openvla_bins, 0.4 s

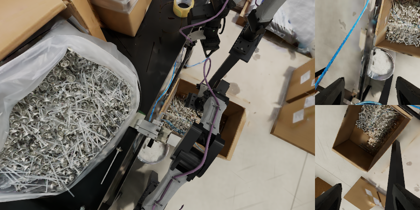R 226 -253 812, 5 49 87, -8 -86 50, 56. L 162 -9 859, -30 -3 95, 90 33 30, 56. Camera 783, 0 -24 -97

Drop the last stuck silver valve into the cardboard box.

128 128 128 128 128 128 159 127 125 118 128 127 126 158
